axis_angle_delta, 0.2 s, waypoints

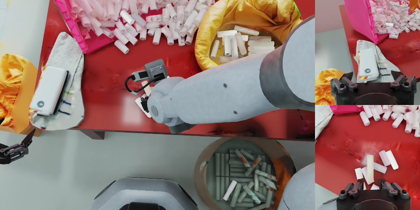R 416 -27 91, 30 15 -94, 46 -89 0, 33. L 306 329 146, 79 -21 -57, -27 -96 -3, 90. Camera 176 -51 907, 26 1 -97, 5 -100 0

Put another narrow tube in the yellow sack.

right position: 1.7 0.9 -1.5; rotation: 0.04 0.72 -0.70 0.1; gripper: 3.4
